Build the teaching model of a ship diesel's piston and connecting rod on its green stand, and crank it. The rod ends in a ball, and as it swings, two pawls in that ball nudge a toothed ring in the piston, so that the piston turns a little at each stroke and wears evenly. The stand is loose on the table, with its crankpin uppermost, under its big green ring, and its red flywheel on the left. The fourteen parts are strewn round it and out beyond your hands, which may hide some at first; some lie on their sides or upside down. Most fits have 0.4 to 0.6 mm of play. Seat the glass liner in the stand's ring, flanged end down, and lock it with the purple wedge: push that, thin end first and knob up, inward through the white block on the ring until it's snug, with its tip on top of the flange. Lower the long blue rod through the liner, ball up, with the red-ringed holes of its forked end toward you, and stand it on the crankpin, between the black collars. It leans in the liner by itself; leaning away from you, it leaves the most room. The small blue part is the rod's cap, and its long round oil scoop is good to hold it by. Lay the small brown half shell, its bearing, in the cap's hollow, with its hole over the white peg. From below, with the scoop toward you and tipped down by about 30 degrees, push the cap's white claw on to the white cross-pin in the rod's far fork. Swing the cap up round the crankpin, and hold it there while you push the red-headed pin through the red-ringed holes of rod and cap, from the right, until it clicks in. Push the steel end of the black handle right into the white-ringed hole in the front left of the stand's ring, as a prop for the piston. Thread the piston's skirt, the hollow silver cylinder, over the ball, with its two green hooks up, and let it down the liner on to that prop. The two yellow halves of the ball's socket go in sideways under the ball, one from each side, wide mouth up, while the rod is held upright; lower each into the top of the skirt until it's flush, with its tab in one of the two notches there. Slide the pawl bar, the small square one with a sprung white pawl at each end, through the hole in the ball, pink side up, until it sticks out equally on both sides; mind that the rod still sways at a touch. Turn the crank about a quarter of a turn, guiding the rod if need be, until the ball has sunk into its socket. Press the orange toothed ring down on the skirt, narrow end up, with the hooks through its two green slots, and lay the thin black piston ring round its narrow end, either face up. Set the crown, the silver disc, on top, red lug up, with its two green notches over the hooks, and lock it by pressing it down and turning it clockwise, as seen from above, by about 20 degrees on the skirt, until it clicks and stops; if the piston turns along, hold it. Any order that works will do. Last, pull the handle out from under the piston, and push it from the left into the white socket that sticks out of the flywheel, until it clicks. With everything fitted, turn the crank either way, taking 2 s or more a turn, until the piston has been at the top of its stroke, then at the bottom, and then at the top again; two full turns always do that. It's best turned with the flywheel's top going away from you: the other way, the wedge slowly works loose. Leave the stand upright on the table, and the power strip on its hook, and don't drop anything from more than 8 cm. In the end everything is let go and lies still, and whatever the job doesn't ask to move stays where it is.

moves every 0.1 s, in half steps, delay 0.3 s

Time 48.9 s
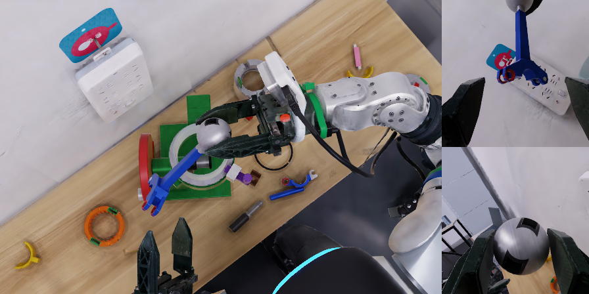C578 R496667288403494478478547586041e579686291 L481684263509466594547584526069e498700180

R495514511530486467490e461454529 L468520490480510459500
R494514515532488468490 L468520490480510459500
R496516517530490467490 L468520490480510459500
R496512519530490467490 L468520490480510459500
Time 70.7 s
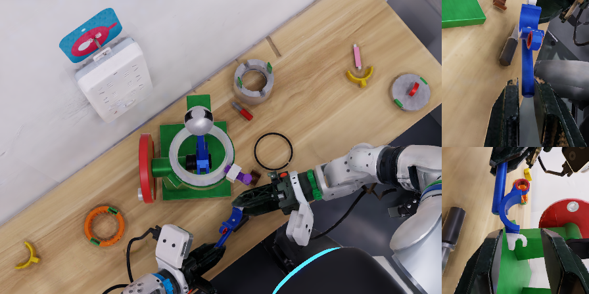C578 R508744276407523472469409529031e579698281 L500750260570549553571444457010e471699199

R502504501
R529496508
R554488513
R552486516494500488500
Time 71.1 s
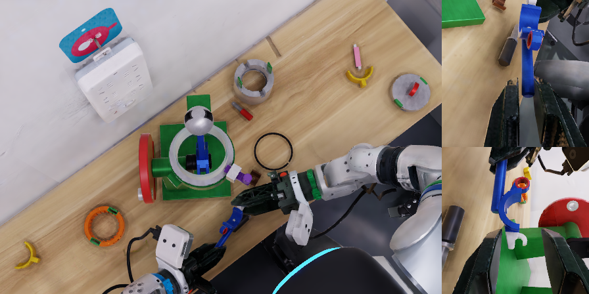C578 R508744276406523473470409529031e579698281 L500750260570548553571444457010e471699199

R532490517489502478500
R515496520486504468500
R507498522483506464500
R504500522483506461500 L499500504508508510491
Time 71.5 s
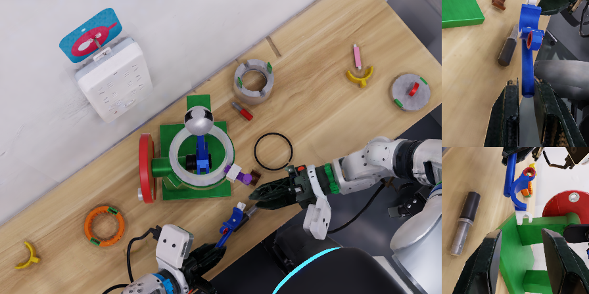C578 R516744279408529473464411528031e584693282 L500750260570548552571444457010e471699199

R503498524483506461500 L499500509517516521491
R503500527485506463500 L498502511523524530491
R505500525483506461500 L498502511523526533491
R509504523483508461500 L498502511523526533491
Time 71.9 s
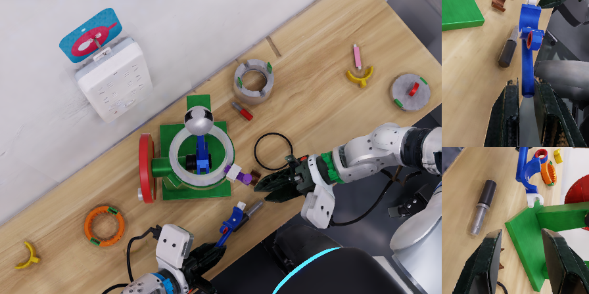C578 R518745282417548471445425536031e585689285 L500750260570549552571447454010e471699199

R509502523483508461500 L499502512525526534491
R509504523484506460500 L499502512526526533491
R507502525484506460500 L498500513526526533491
R510504524484508460500 L496500512524524531491
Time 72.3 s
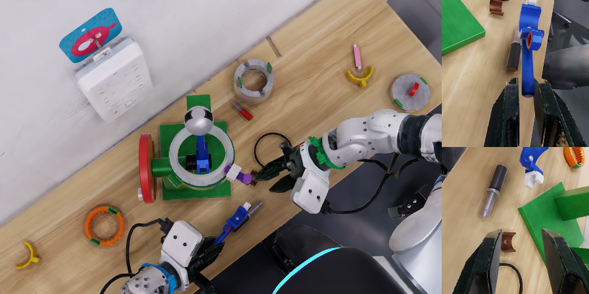C578 R520746286430564468429444543031e584686288 L499750263568555549571467438010e470698201

R509504523482508459500 L496500512523524533491
R509506526482508459500 L499500509516516523491
R511504527485508458500 L499500504509510511491
R502510526486508461500 L501500503504504505491
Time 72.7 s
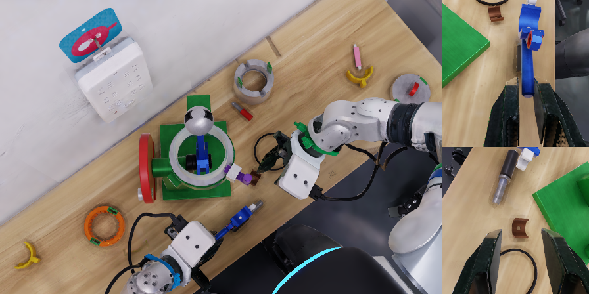C578 R522747290447576463419467548031e580684291 L498749265564560548565490425010e469697201

R491512520488508465500
R491510516491508477500 L496502502
R494504513496506488500 L498502503
R487502508
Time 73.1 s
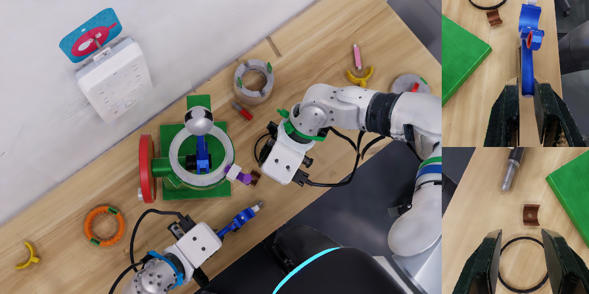C578 R522749293466584457415492552031e574685294 L499749265563561547561498421010e469697202

R479500505
R481500506
R481500506
R480500508
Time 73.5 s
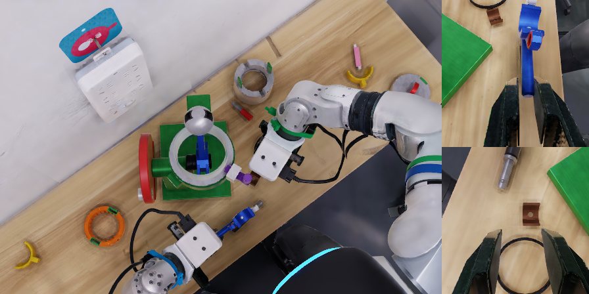C578 R521751293472585455415500553031e569687295 L498749266563562547561499421010e469697202

R484498509
R490496510
R492494512
R493494510
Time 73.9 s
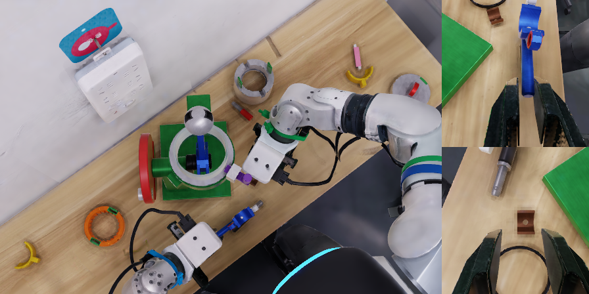C578 R518752292472585455416501553031e567688294 L498749266563562547561499421010e469697202

R493494510
R494496508
R495496507
R498496503
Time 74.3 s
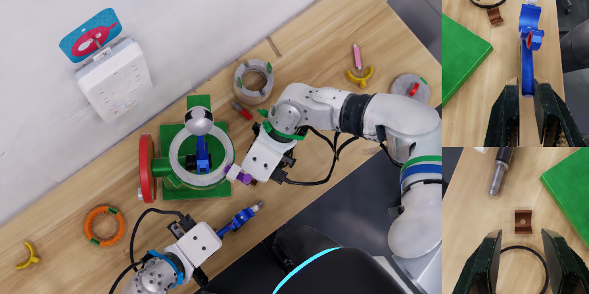C578 R518752292472585455416501554031e566688295 L498749266563562547561499421010e469697202

R497498501
hold
hold
hold
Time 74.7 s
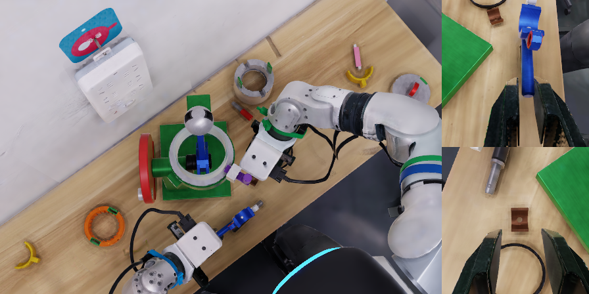C578 R517752293472585456416500554031e566688295 L498749266563562547561499421010e469697202

hold
R498518496
R496536492
R498550489
R507554490
R507544493
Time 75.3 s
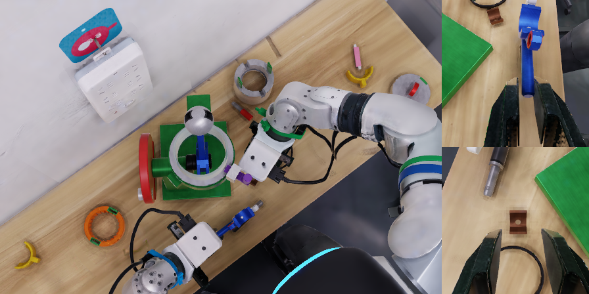C578 R516753293471585455416499554031e565689294 L498749266563562547561499421010e469697202

R508536496
R511522498
R511514498
R511508498499498497476
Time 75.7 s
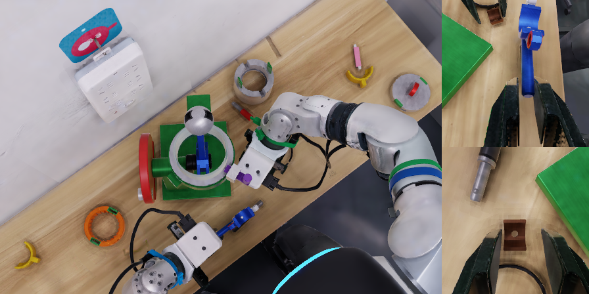C578 R515760291470585456416499554031e561693292 L498749266563562547561499421010e469697202

R509508497499498497476
R509506494499498497488
R509506494499498497490
R508506496499498497490
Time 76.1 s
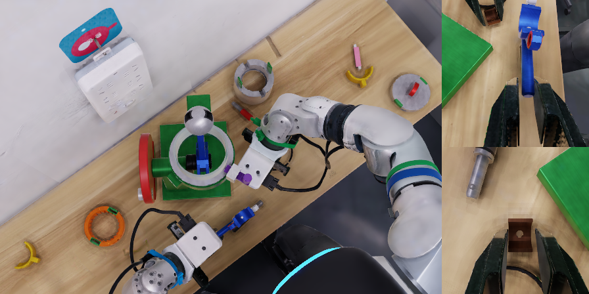C578 R515761292470585456416498554019e559693291 L498749266563562547561499421010e469697202

R508506496499500497490
R507484497
R507464497
R499446494
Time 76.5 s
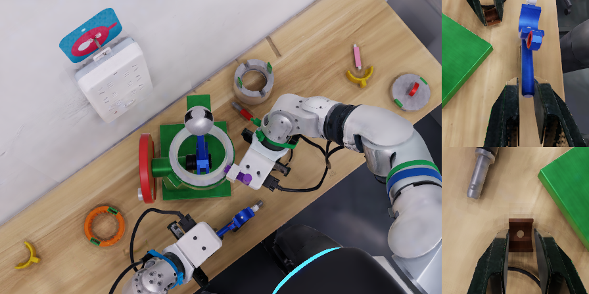C578 R515761291470585456416498554018e560693292 L498749266563562547561499421010e469697202

R487438491497500505490
R485454494497500505490
R484472499497500505490
R484484499
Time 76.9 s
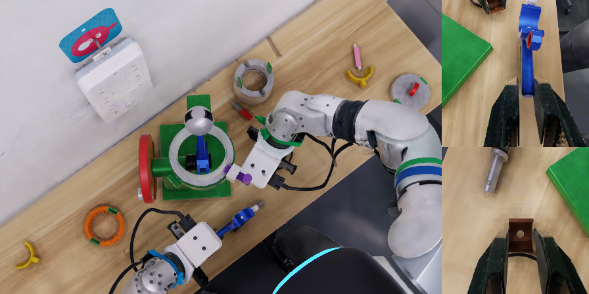C578 R518757292474586457415501553018e564690293 L498749266563562547561499421010e469697202

R487488501
R488488504
R488488504499502504490
R491492503
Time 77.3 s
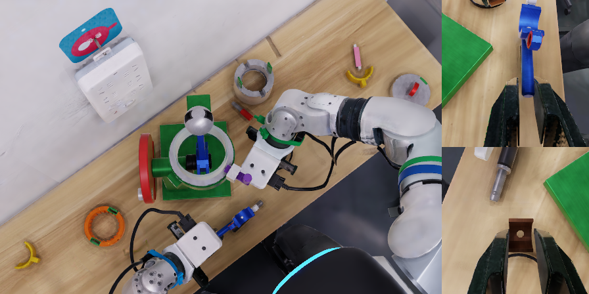C578 R517753290474586455415502552018e565689294 L498749266563562547561499421010e469697202

R494496501
hold
hold
hold
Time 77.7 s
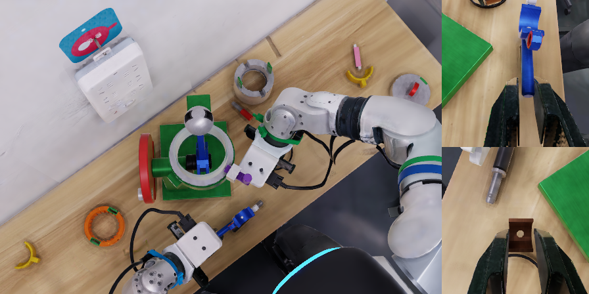C578 R516752291472585455415500553018e566688294 L498749266563562547561499421010e469697202

R518488481501508506490
R537478460500516510490
R538474448499516512490
R523466435497516518490
R521462434499520519490
R517468444499516516490
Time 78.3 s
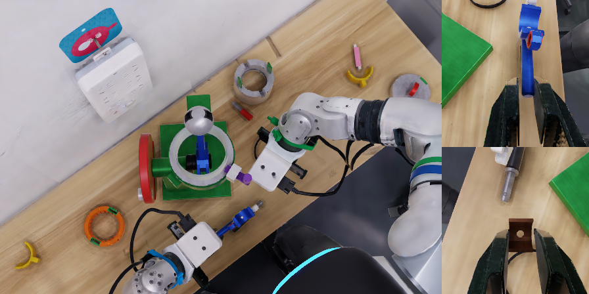C578 R521750288468585458419498558018e573686293 L498749266563562547561499421010e469697202

R491462450497520518490
R474458453499526519490
R461462458499524516490
R454474471500518514490
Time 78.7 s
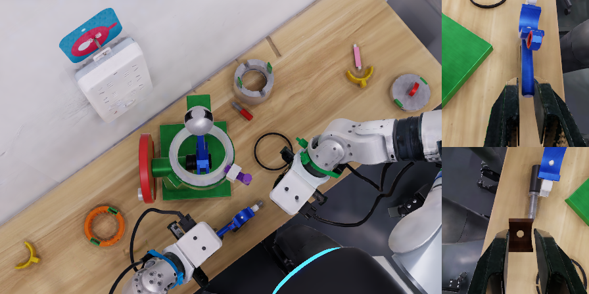C578 R525745279455581462427491567018e584682290 L498749266563562547561499421010e469697202

R458484483499516509490
R466488489500512507490
R474490489499510504490
R486496493
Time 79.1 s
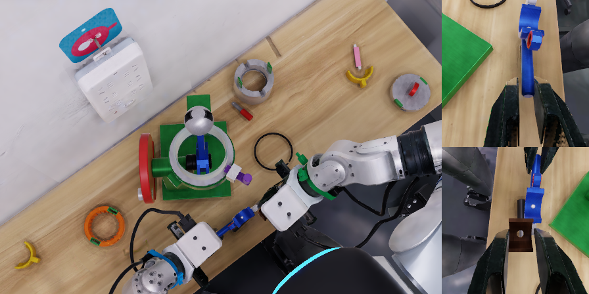C578 R519739273443576468437485576018e585682289 L498749266563562547561499421010e469697202

R492506494
R493512495
R493516495502502501490
R495518497
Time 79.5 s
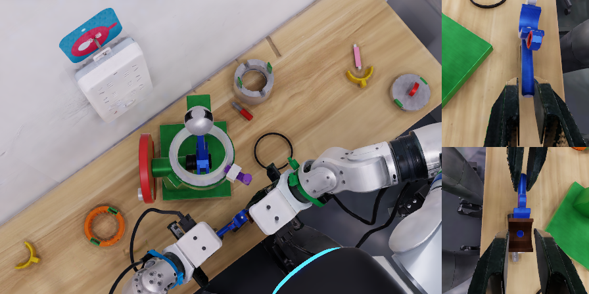C578 R514737272439574472442483580018e583686289 L498749266563562547561499421010e469697202

R494518498
R497520498500502500490
R498514499
R501508496
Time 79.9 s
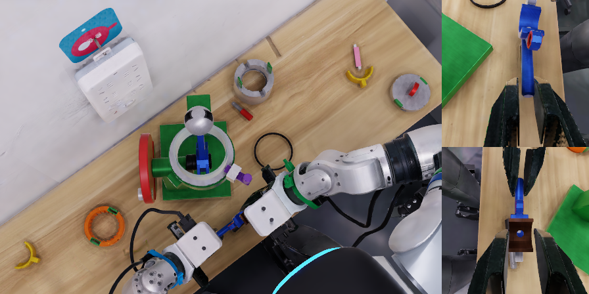C578 R511739271438573472443483581018e582688288 L498749266563562547561499421010e469697202

R505506493
R505506493
R505506493
R505506493
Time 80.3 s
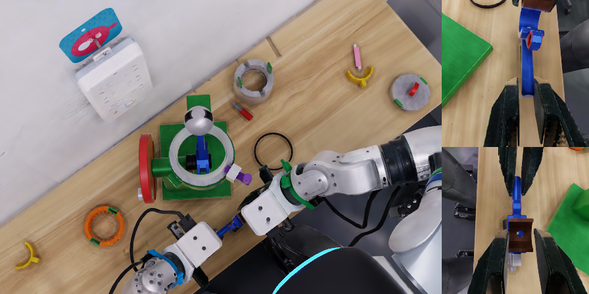C578 R511740272437573473445482581018e581689288 L498749266563562547561499421010e469697202

R503504495
hold
hold
hold
hold
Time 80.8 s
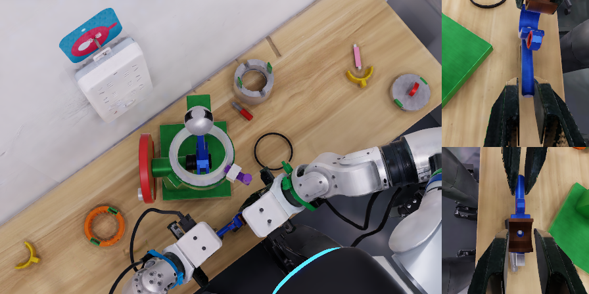C578 R511741271437573473444482581018e581689288 L498749266563562547561499421010e469697202

R497506501
R496512502
R497512505502500501490
R498512506
R498512503
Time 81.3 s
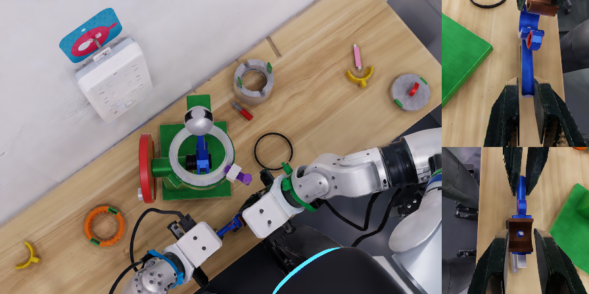C578 R511741271437573472444482581018e581689288 L498749266563562547561499421010e469697202

R496514502
R498514503
R498508503
R501504503
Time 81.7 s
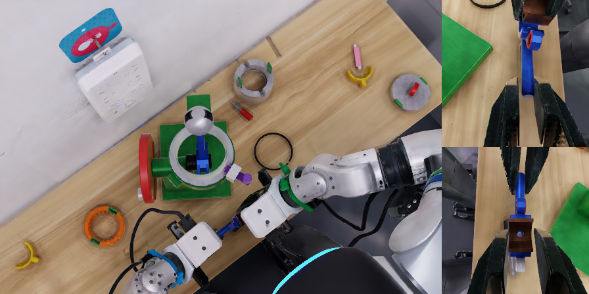C578 R510743271437572473444481581018e580690287 L498749266563562547561499421010e469697202

hold
hold
R499502502
R499504502501500503490
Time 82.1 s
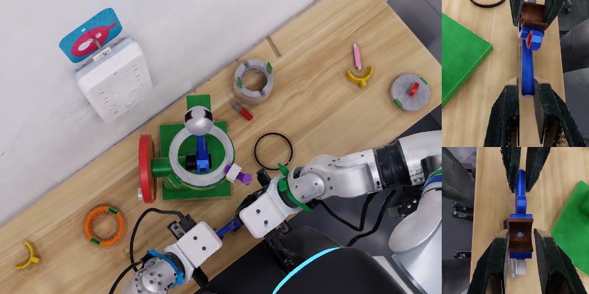C578 R510745271437573473444482581018e580691287 L498749266562562547561499421010e469697202

R499506502
R497506501
R498506499
R498506499
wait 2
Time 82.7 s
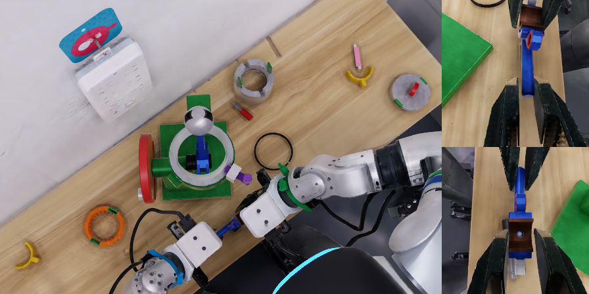C578 R510746272436572473444481581018e580692287 L498750266562562547561499421010e469697202

L503496502
L503496502
L503496502
L502496501
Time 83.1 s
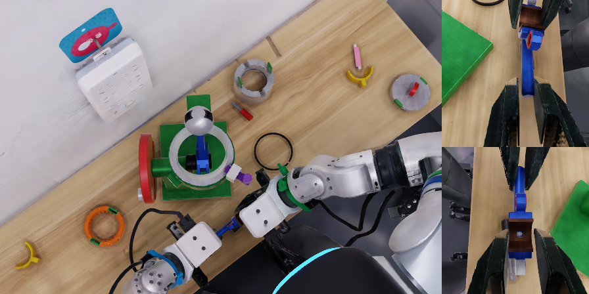C578 R509746272436572473444480581018e579692287 L498750266562563547561499421010e469697202

L502496501
L503498502
L503498502
hold
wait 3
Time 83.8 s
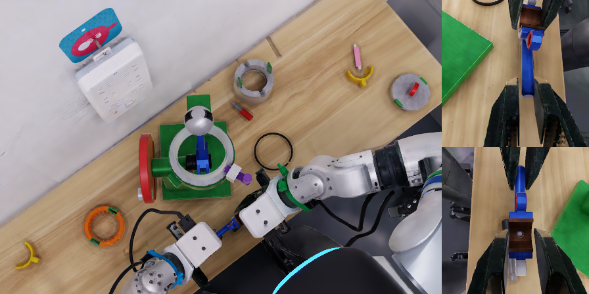C578 R509746272436572473444481581018e579692287 L498750266562563547561499421010e469697202

R500498500500498500514
R500498500500498500509
R500498500500500500506
R498498503 L490508493
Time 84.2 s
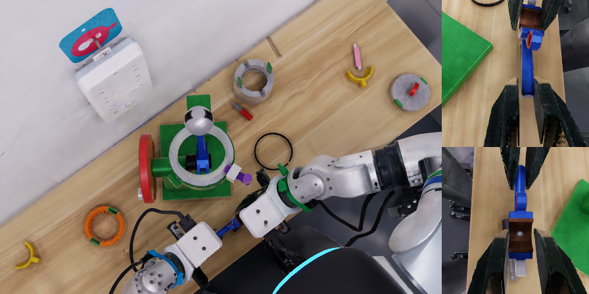C578 R510746272436572473444481581018e579692287 L498750266562563547561499421010e469697202

R498498503 L492508494
L493506495
L495504497
L497504498
